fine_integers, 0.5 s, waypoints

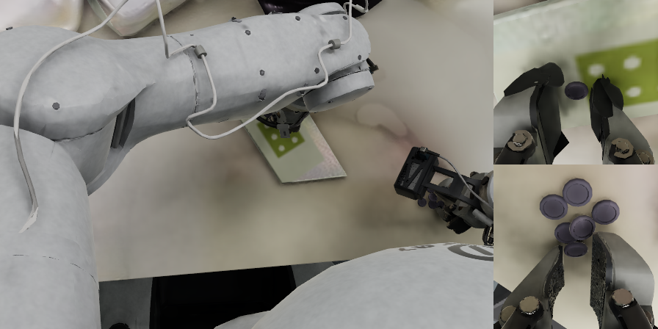R 193 -292 12, 0 0 -100, 87 -50 0, 16. L 335 -14 22, 0 -1 -100, -94 -34 0, 16. Camera 139 196 842, 14 -20 -97, -3 -98 20
19271,-29225,1224,27180,15670,28,1607,33456,-1361,2170,25692,-17984,35,1552

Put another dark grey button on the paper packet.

19279,-29174,1408,27171,15668,14,840,33454,-1369,2364,25703,-17981,37,1932
